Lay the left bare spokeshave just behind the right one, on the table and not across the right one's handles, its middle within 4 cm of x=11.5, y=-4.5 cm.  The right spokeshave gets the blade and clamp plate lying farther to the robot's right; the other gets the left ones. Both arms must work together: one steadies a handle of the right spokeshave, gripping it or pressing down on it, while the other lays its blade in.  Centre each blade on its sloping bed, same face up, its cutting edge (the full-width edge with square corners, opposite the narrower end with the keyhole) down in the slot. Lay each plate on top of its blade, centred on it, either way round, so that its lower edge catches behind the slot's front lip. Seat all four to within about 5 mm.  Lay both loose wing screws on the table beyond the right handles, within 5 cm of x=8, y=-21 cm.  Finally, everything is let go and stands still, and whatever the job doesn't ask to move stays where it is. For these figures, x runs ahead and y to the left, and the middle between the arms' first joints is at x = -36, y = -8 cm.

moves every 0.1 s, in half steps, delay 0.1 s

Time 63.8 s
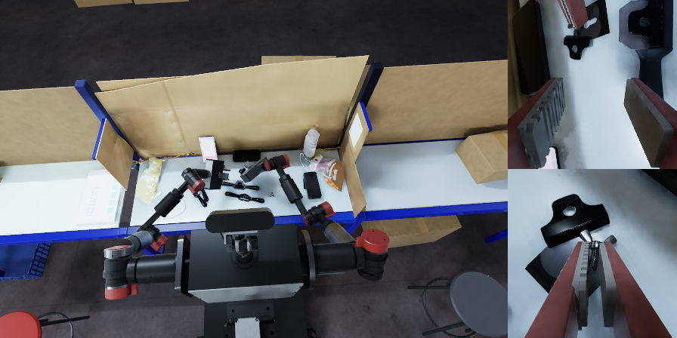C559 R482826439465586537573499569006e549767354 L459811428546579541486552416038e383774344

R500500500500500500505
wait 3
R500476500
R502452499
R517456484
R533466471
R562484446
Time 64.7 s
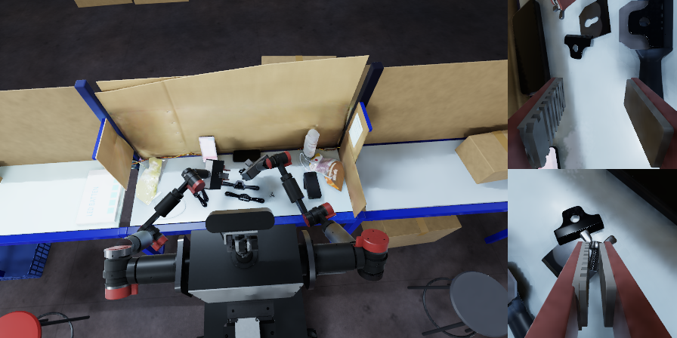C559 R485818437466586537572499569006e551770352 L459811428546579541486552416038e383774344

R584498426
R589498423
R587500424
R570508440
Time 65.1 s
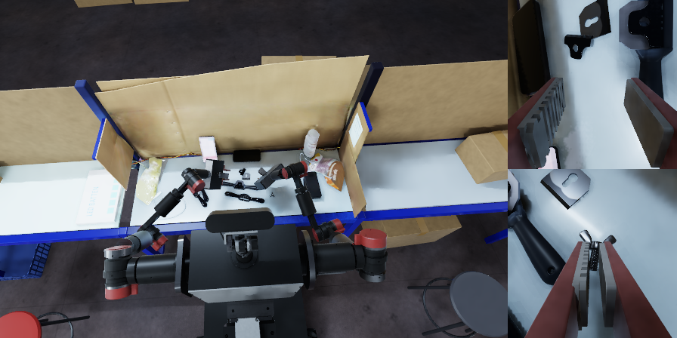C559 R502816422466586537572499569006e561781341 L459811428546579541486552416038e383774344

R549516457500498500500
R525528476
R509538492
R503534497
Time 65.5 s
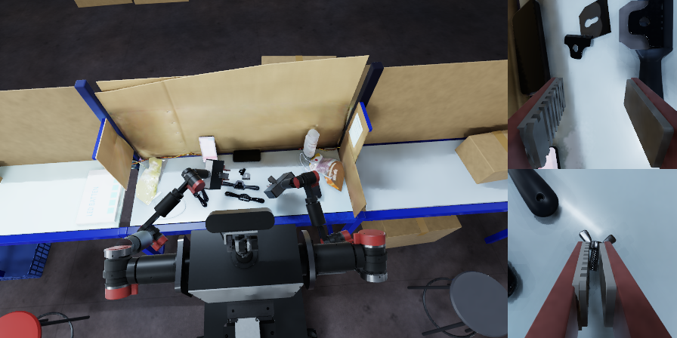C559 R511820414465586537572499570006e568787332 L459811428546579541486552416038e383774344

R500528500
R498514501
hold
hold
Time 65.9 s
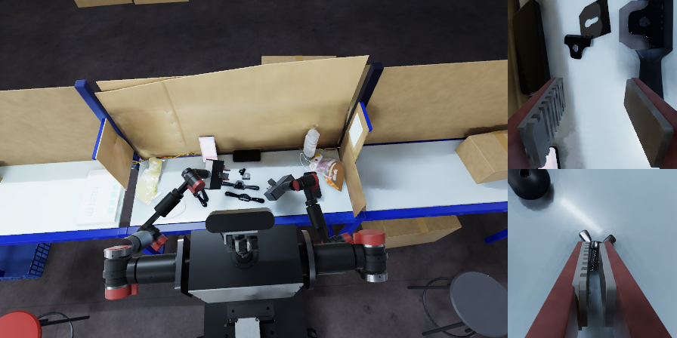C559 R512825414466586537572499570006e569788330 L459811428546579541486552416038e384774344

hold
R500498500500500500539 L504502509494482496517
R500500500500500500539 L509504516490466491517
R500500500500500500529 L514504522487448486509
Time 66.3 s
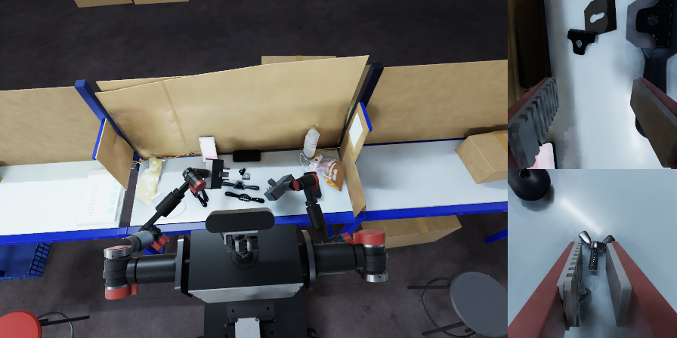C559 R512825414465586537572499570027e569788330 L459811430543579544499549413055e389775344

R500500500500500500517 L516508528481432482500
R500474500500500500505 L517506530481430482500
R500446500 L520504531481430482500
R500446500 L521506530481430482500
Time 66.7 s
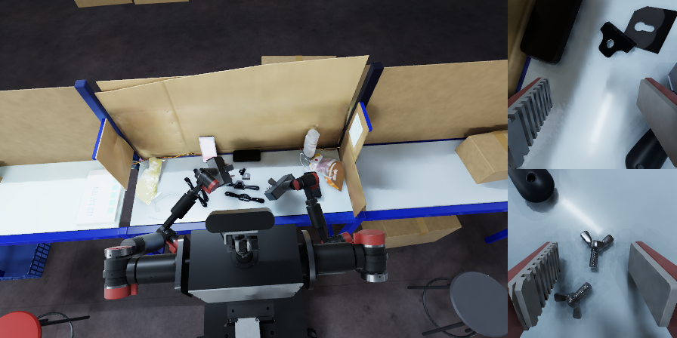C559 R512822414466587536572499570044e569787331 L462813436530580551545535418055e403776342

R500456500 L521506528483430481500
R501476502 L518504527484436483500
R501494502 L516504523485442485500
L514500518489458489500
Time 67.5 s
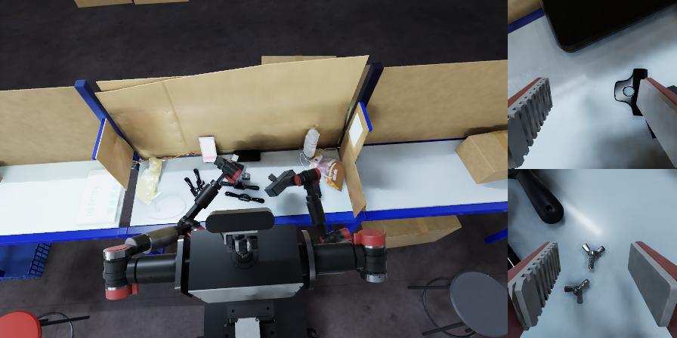C559 R512814414466586537572499570044e568786335 L467815444510587549593509464055e427764346

hold
hold
hold
L504500498e500500500
L515496494499496498500e499498503
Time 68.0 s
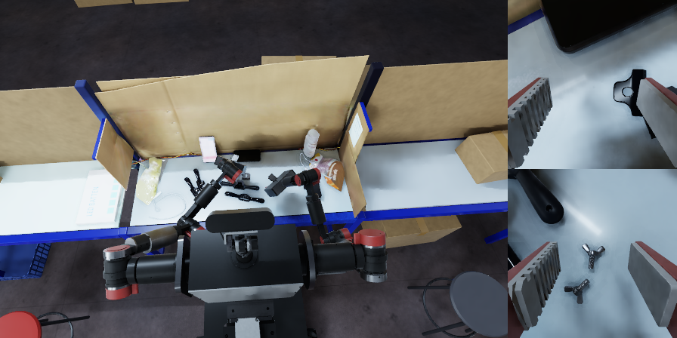C559 R512814414466586537572499570044e568786335 L467815444510587549593509464055e426764347

L526494489498490494500e497494508
L532496484497486493500e497490512
L537496480495484493500e495486515
L533500475493482494500e497482519
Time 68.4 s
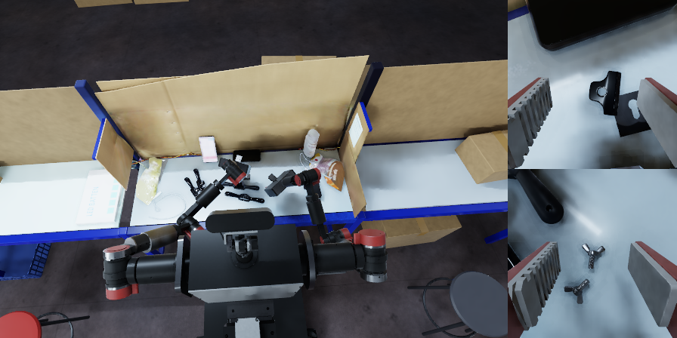C559 R512814414466586537572499570044e568786335 L475814440510588547596503474055e426762349

L526502474493482494500e494484518
L521504474494480496500e495484515
L514508477495480498500e497484514
L507508480497482499500e497488512
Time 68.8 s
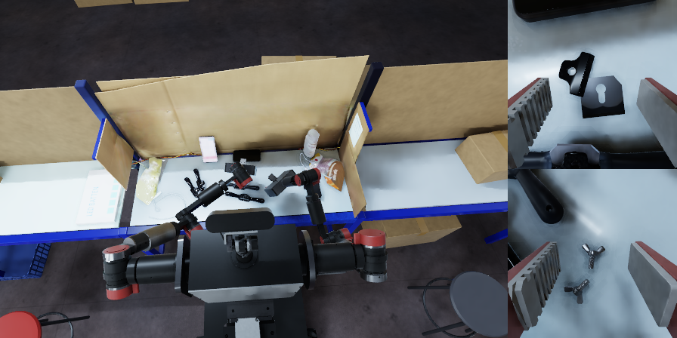C559 R512814414466586537572499570044e568786335 L480815435506590544599499489055e425758353

L500506485498486501500e498490510
L501504491498492501500e499492507
Le499498503
hold
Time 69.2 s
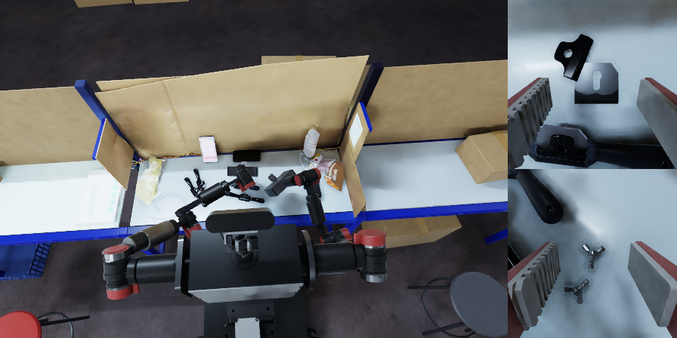C559 R512814414466586537572499570044e568786334 L480816432503590543600499496055e425757354

hold
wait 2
R480500484503482507500 L502522506508502499500
R463498470508466514500 L507542512517502499500
R448498455511450521500 L504542505509500501500
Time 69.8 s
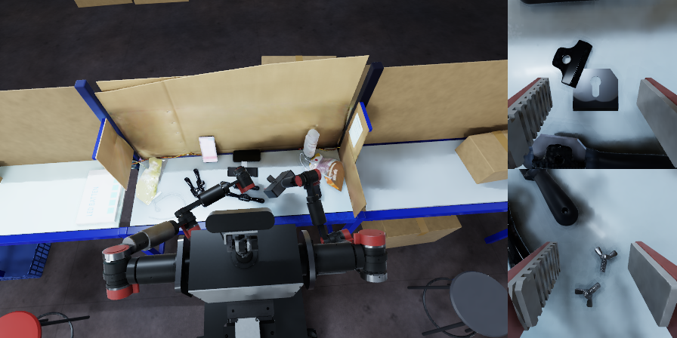C559 R507814411456583534562500579044e570787333 L480820434503587549600499496055e425758353

R436498442514436527500 L500536500e515516479
R447500451511448521500 L500528500e517514480
R462502466507464517500 L502522499
R479518481504480509500 L502512499
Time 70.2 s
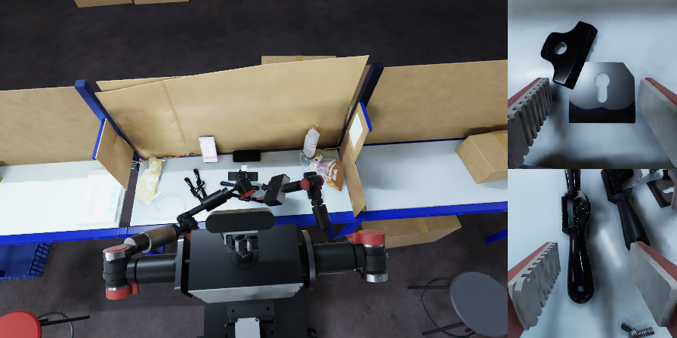C559 R497814401435573520530500596044e574788329 L480826434502587549600500496055e426761350

R491532493502492504500
R497520497
R499504498
hold
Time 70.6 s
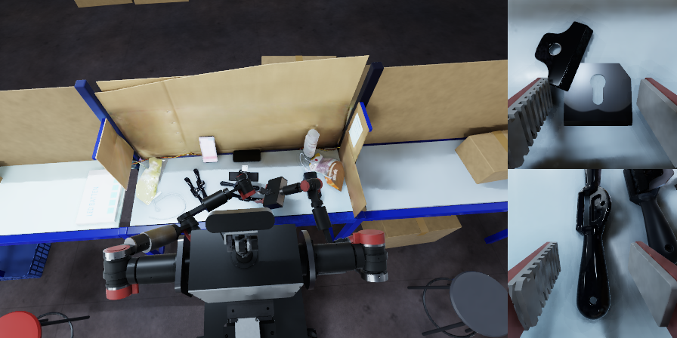C559 R495818399431571516523500597044e575789328 L480826435502587550600500496055e426761350

hold
hold
R504510498 L499500498500500500484
R507522497 L499500498500500500484
R507522497 L500502500500500500492
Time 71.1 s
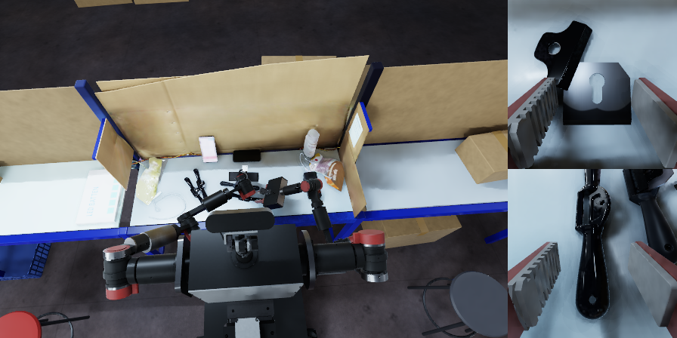C559 R495819399431571517523499597044e575789327 L480826434503587550600500496045e426761349

R504518500
R502516499
R502512499
R502512499 L504496494500500500506e509506490
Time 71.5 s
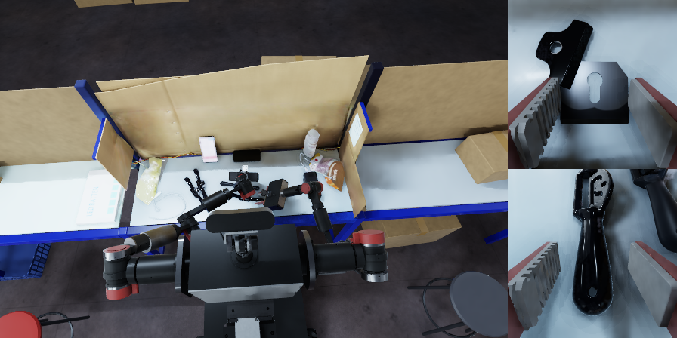C559 R496823399431571516523500597044e576790326 L481826434503587550600500496043e427762349

R500510500 L509492490e512506486
R500506500 L509480492
L505470496
L500464494506502498500
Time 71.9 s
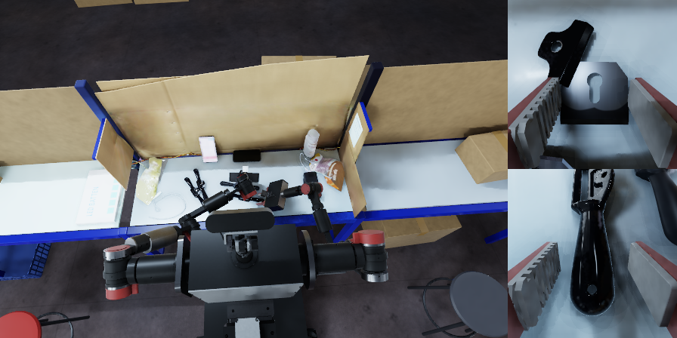C559 R496825399431571516523500597044e576790325 L481825433502587549600500496043e427763348

L496462491509504496500
L487474486518508492500
L476486480528510488500
L477490462537512484500e429596404
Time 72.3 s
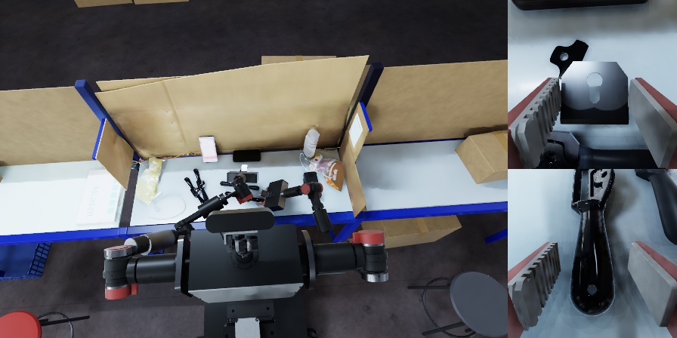C559 R496825399431571516523500597044e576790325 L481816431510580559599494491043e420771342

L476498449542516482500e422598377
L489502433539516484500
L497504425534512488500
L505500424531512487500e460540376
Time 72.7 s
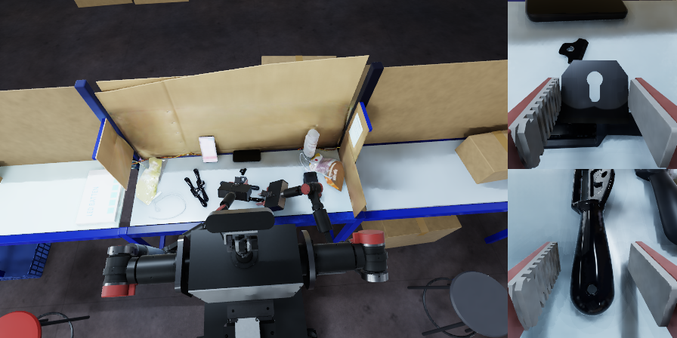C559 R496825399431571516523500597044e576790325 L477815420525557578597487478043e404788320

L509496424532514489500e474530368
L507500440525508492500
L504502457517504495500
L501510471513502501500
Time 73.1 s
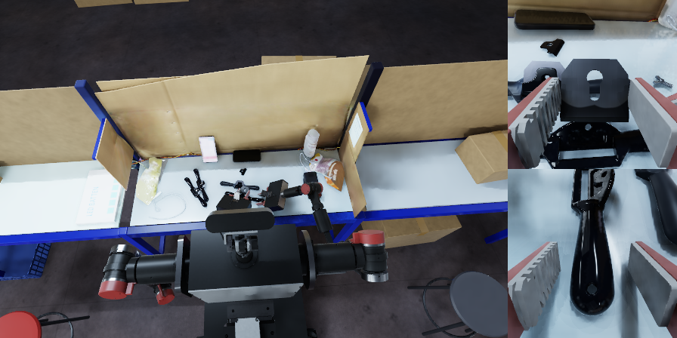C559 R496825399431571516523500597044e576790325 L480814406536538585593484468043e399793298

L497514484512498503500e525498446
L496516495507496506500e538498451
L496520502503494507500
L497510503502496504500
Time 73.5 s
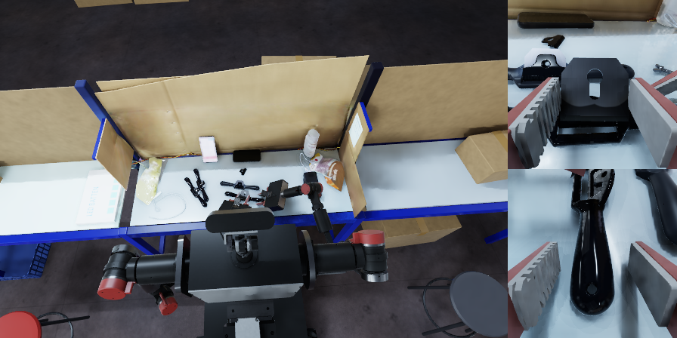C559 R496825399431571516523500597044e576790325 L479818403534533588594489468043e402793289

hold
hold
hold
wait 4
R499500498502502499460
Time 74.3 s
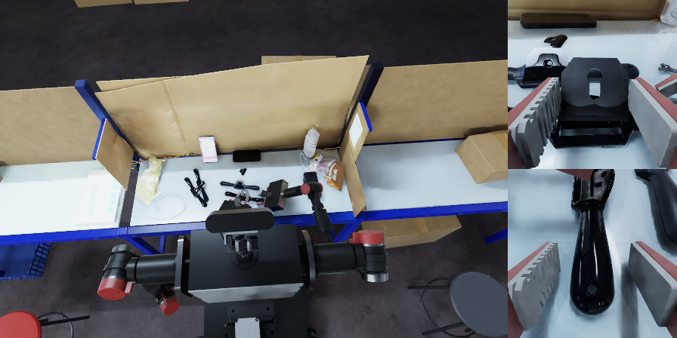C559 R496825399431571516523500597044e576790325 L479818404533533589595490469043e403793289

R499500498502500499460
R500500500500500500466
R500500500500502500477
R500500500500500500477
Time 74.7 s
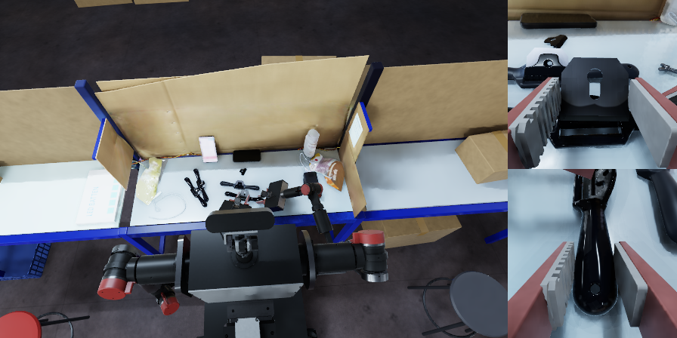C559 R496825399431571517523499597024e576790325 L479818404533533589595490469043e403793289

R500500500500500500477
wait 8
L503510497
L506522493501498502500
L503520497
L499514503
L495510504
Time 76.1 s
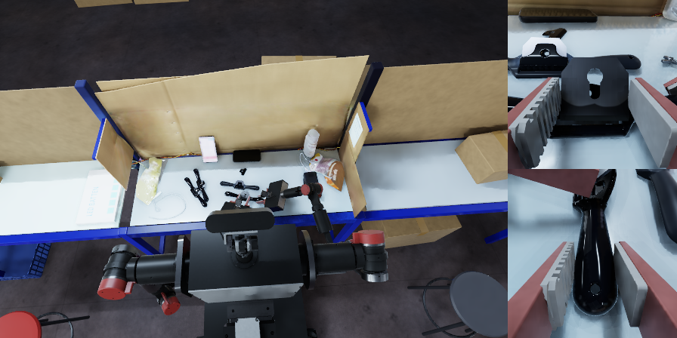C559 R496825399431571517523499597024e576790325 L480822403531532589595491470043e404793289

L494504502501498502500e511498491
L494504502502494506500e522496486
L496504502501494508500
L499504503502490510500
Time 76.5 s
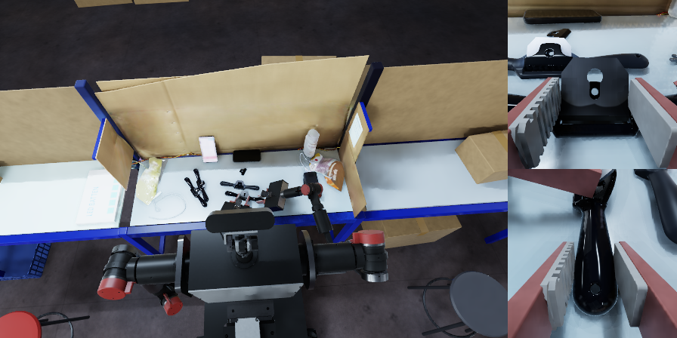C559 R496825399431571517524499597024e576790325 L479822404528532590596494472043e406793288

L499504503503488512500
L499502503500494506500
hold
hold
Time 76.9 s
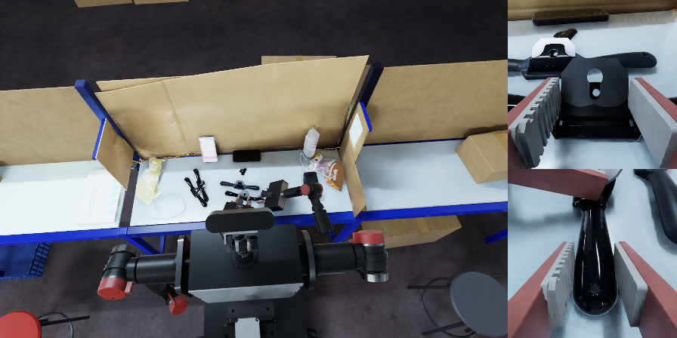C559 R496825399431571518524499597024e576790325 L479823405522532592597499477043e411792288

hold
L499502498500500500514
L499500498500500500512
L500500500500500500505
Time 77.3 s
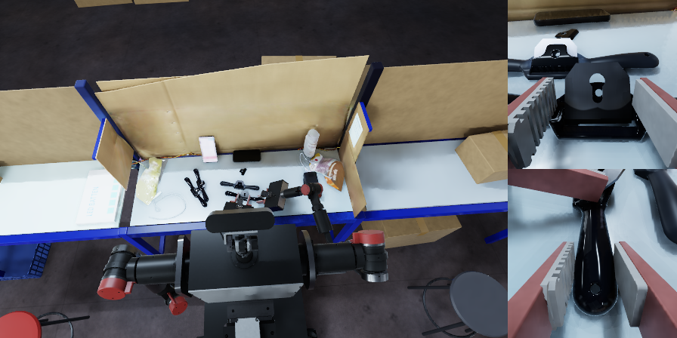C559 R496825399432571518524499597024e576790325 L478822405521532592598500478052e411792288

hold
hold
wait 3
L500486494
L497472488
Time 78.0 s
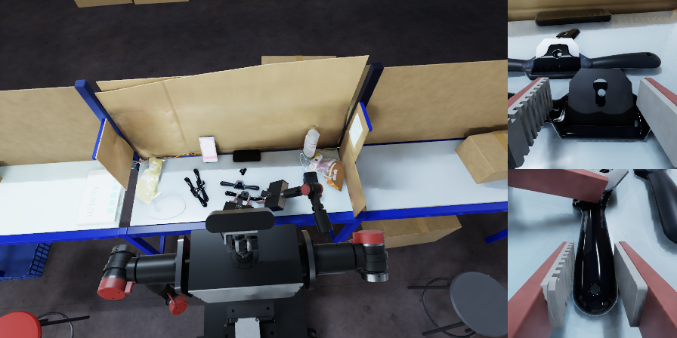C559 R496825399432571518524499597024e576790325 L478822405521532592598500478055e411792288

L499458507
L501446528497500499500
L495466565489502500500
L489490598482504503500
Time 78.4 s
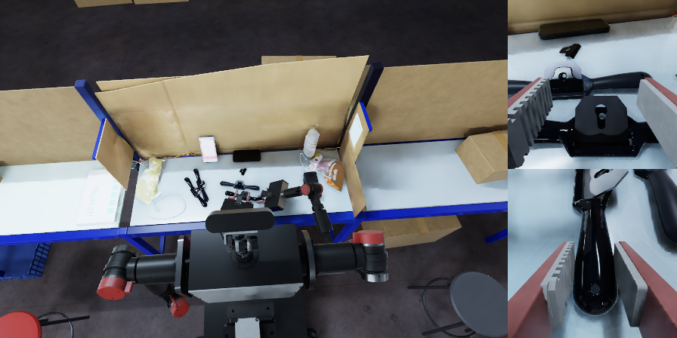C559 R496825399432571518524499597024e576790325 L478815408522536591597501476055e414791289

L490496606468508507500
L490496606455512512500
L494496598447514514500
L493494592443516515500
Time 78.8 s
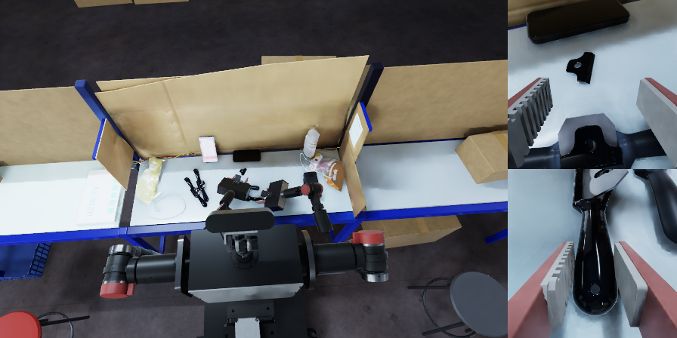C559 R496825399432571518524499597024e576790325 L475817431524566572594502467055e419784318

L494490572458512513500
L498492551471508508500
L497510529484504504500
L500522511
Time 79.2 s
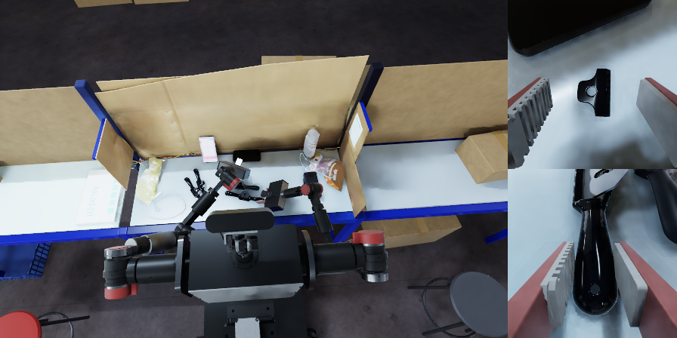C559 R496825399432571518524499597024e576790325 L475817443523582552592500460055e422770342

L499516503e489498509
Le489498509
hold
hold
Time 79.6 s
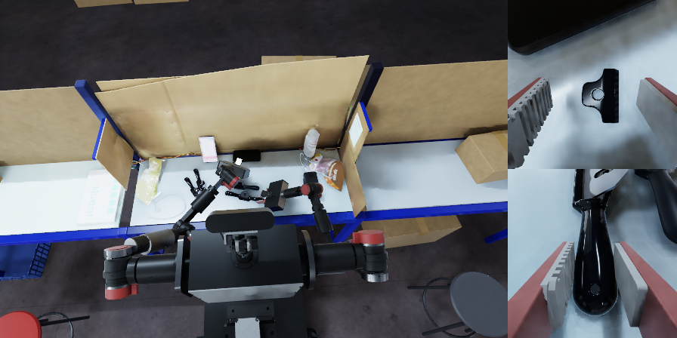C559 R496825399432571518524499597024e576790325 L474820442523583551591499460055e421769344

hold
L506512504497504499490
L512524503497508499490
L510520502500506500495
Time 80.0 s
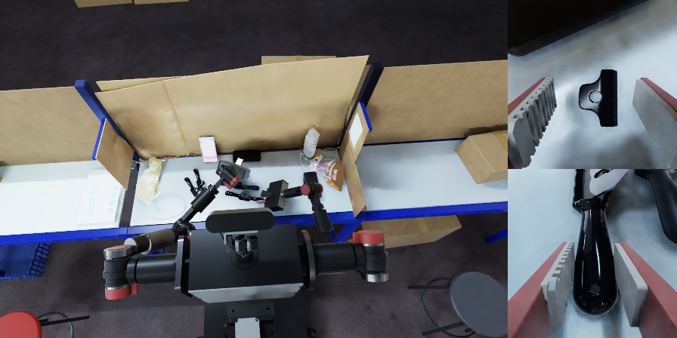C559 R496825399432571518524499597024e576790325 L476823443525583549590499457046e421768345

L505516502
L503516501
L500514500
L500508500
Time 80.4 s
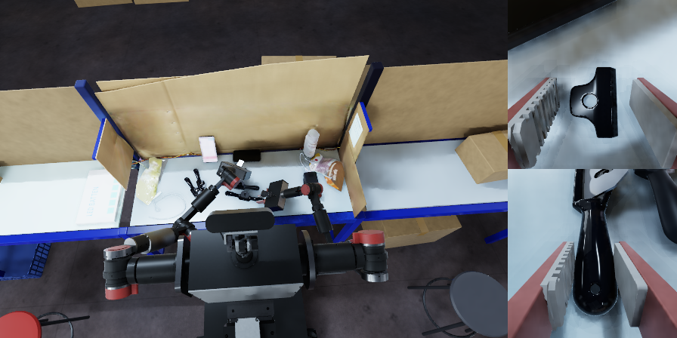C559 R496825399432571518524499597024e576790325 L477826443525583549590499456045e421768346

hold
hold
hold
L498500501500500500480
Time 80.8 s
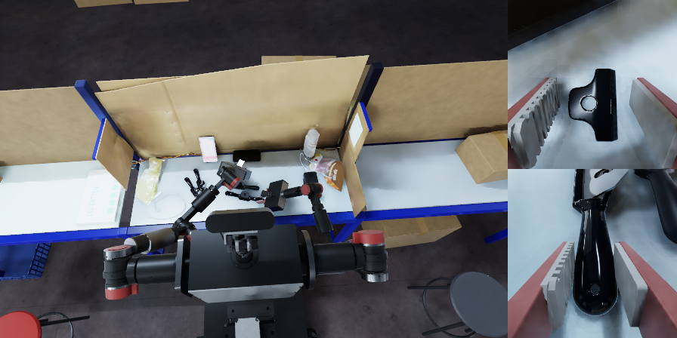C559 R496825399432571518524499597024e576790325 L477826443525583549590499456045e421768346

L500500500500500500480
L500500500500500500488
L500500500500500500495
L500500500500500500495
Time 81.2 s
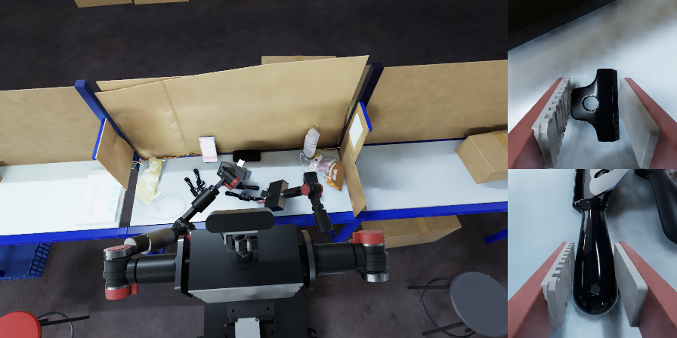C559 R496825399432571518524499597024e576790325 L477826443525583549590499456030e421768346

L500500500500500500495
L500500500500500500505
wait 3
L500474500
L499448498
L502454484508518503500
L506466469514532507500
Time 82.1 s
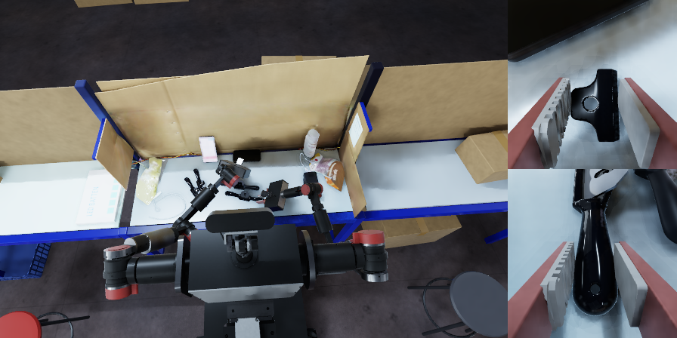C559 R496825399432571518524499597024e576790325 L478817443528581551587501451030e418770344

L508482447519550509500
L507496430525566513500
L509498424527568512500
L508498427527568512500
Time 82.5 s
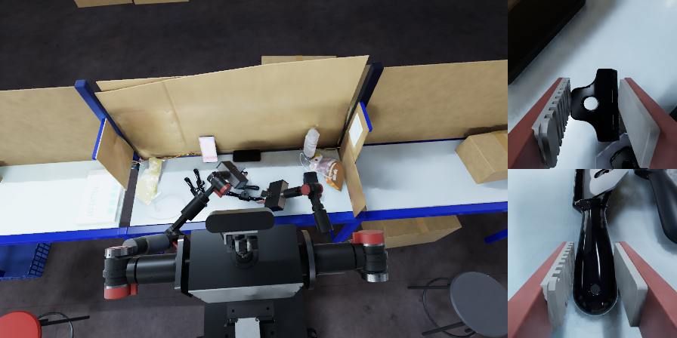C559 R496825399432571518524499597024e576790325 L479815429543576549556520420030e405777340

L508496427528568514500e404508499
L506498428526568515500e411498505
L506496432525564513500
L506496432525562513500
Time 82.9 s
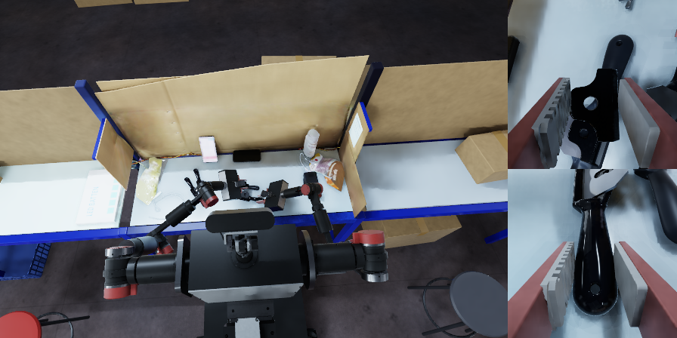C559 R496825399432571518524499597024e576790325 L481814415557572539512539409030e390779338

L502504449519546509500
L503508466511530506500e489504489
L500522480506516504500e510518476
L500532489503506501500
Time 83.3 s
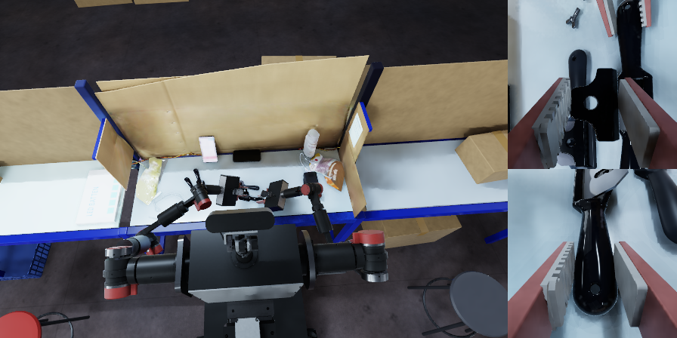C559 R496825399432571518524499597024e576790325 L482815405563572529481551416030e382778339

L498520494
L499504498
hold
hold
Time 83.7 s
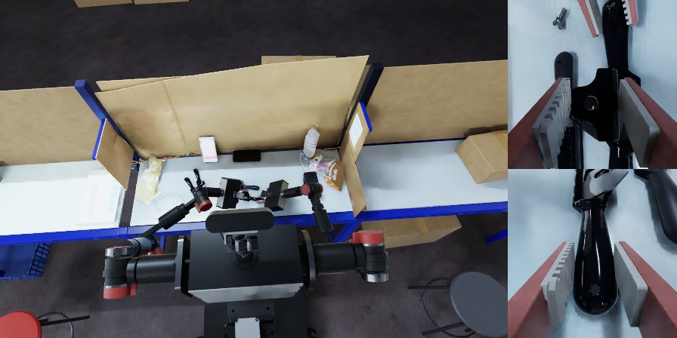C559 R496825399432571518524499597024e576790325 L482818404564572529480551416030e382780337

L496510502
L490520502
L493518499
L497512499e515514483
L499510498e518514481
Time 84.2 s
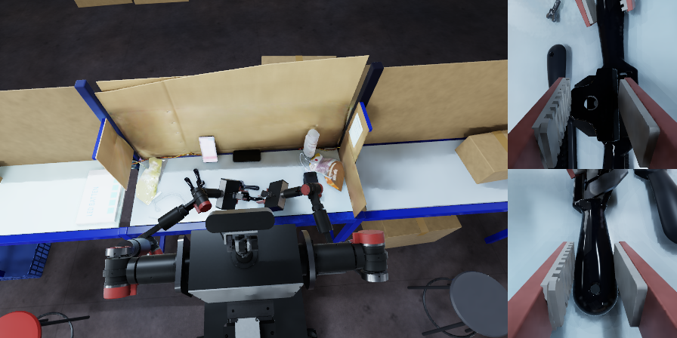C559 R496825399432571518524499597024e576790325 L481821405564571529480552417030e382780336

L501508497
L500504500
hold
hold
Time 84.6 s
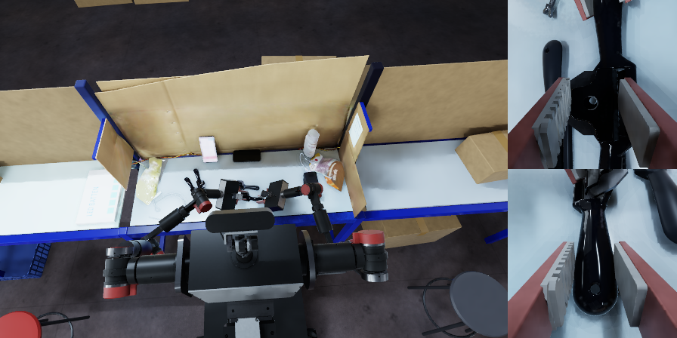C559 R496825399432571518524499597024e576790325 L481822404564571529480552417030e383782333

hold
L501494497
L501488497
L502494499
L502500499
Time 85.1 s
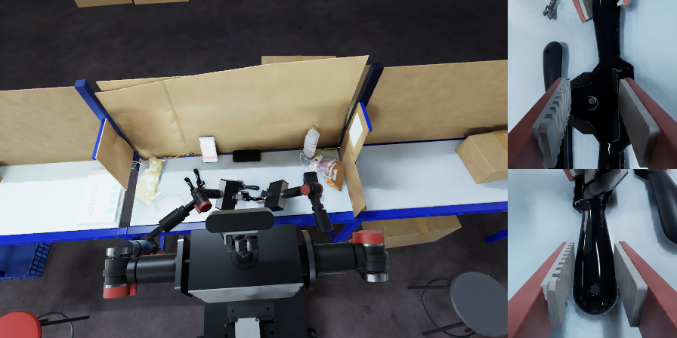C559 R496825399432571518524499597024e576790325 L481821404564572529480552417030e383782333

L501506497
L502510499e514510487
L500508500e515508489
hold
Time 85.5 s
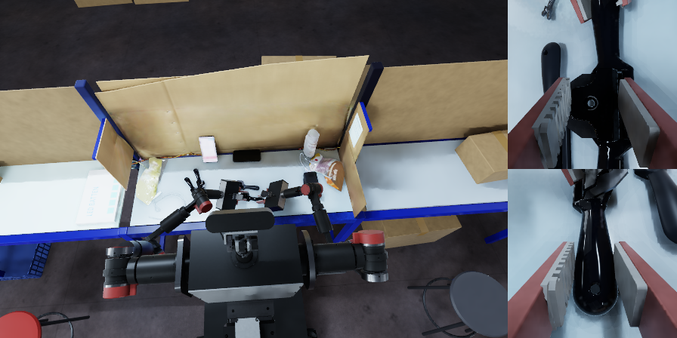C559 R496825399432571518524499597024e576790325 L481822404564571529480552417030e385783332

hold
hold
R500500500500500500515 L500500500499502498514
R500500500500500500515 L500500500499502498508
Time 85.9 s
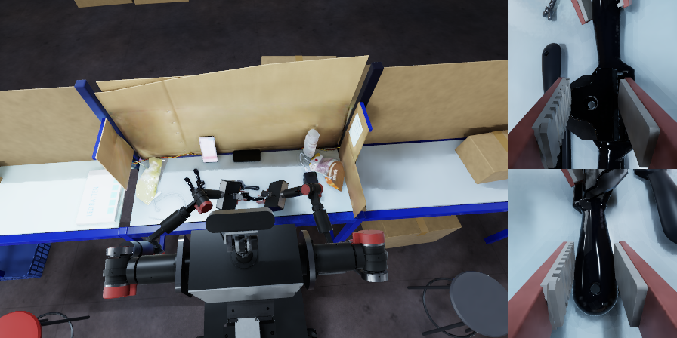C559 R496825399432571518524499597026e576790325 L481822404564571529480552417033e385783332

R500500500500500500511
hold
hold
hold
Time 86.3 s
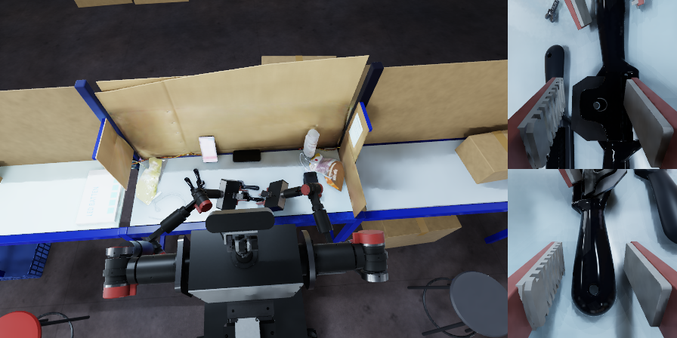C559 R496825399432571518524499597038e576790325 L481822404565570529480552417038e385783332

hold
hold
hold
R500480500 L500486496
R500460500 L498472490
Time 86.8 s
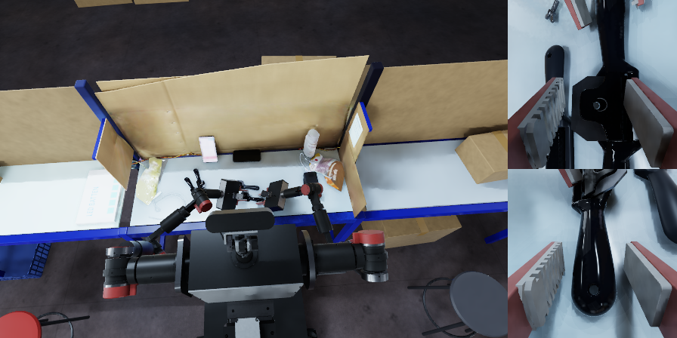C559 R496824399432571517524499597038e577790325 L481821404565571529480552417038e385783332

R514456503 L493456499
R525456502 L490446507
R554472503 L458460505
R578488504 L428478500
